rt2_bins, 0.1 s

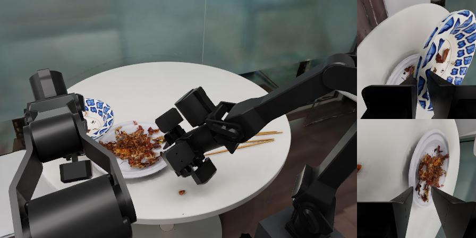R 297 -23 78, 64 31 -71, 64 31 71, 30. L 378 179 128, 64 -15 -75, 73 -17 66, 7. Camera -172 189 558, 72 -36 -59, -45 -90 0

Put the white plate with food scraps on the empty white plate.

0 128 128 130 128 128 128 165 128 128 128 128 128 128 255
